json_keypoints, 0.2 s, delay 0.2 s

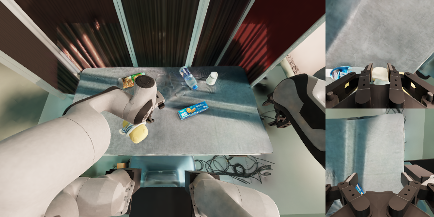R 330 -473 313, 0 -1 -100, -100 0 0, 85. L 352 96 161, -7 12 -99, -83 -55 -1, 29. Camera 108 -22 864, 40 3 -92, 3 -100 -2
{"right": {"points": [330.2, -472.0, 433.1, 382.8, -473.7, 313.2, 277.9, -473.2, 313.1]}, "left": {"points": [360.7, 81.7, 279.9, 332.1, 82.3, 160.9, 372.6, 109.1, 161.2]}}

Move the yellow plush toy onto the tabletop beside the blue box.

{"right": {"points": [336.5, -550.9, 433.6, 387.2, -553.3, 312.9, 282.3, -554.7, 314.4]}, "left": {"points": [359.2, 1.9, 278.7, 343.4, 14.3, 159.9, 361.7, 22.1, 160.0]}}
